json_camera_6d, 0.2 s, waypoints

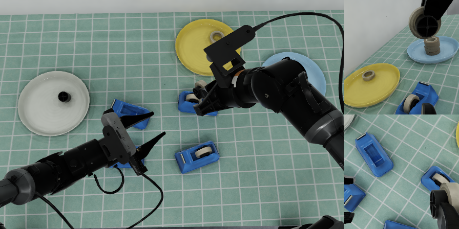R 74 -49 698, -40 -7 91, 80 -51 31, 11. L -39 25 729, 79 -43 44, 50 86 -4, 42. Camera 858, 3 -35 -93
{"right": {"position": [0.074, -0.049, 0.698], "rotation": [-0.445, -0.856, -0.261, 0.802, -0.511, 0.309], "gripper": 0.011}, "left": {"position": [-0.039, 0.025, 0.729], "rotation": [0.363, -0.254, -0.897, 0.500, 0.865, -0.043], "gripper": 0.042}}

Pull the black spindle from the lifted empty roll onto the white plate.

{"right": {"position": [0.074, -0.049, 0.698], "rotation": [-0.446, -0.856, -0.262, 0.801, -0.512, 0.309], "gripper": 0.000}, "left": {"position": [-0.011, 0.002, 0.693], "rotation": [0.278, -0.109, -0.954, 0.484, 0.874, 0.041], "gripper": 0.043}}
